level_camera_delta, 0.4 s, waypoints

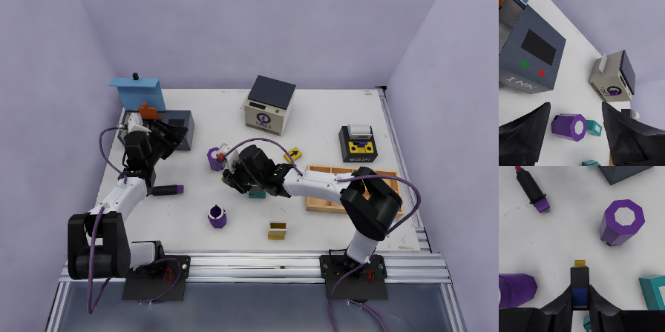R -62 872 406, -70 63 35, 46 2 89, 20. L -241 797 538, 20 32 93, 63 -76 13, 71. Camera 957, -1 88 47, 100 1 0

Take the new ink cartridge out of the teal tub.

R502525490497504490480 L499498503498500501501
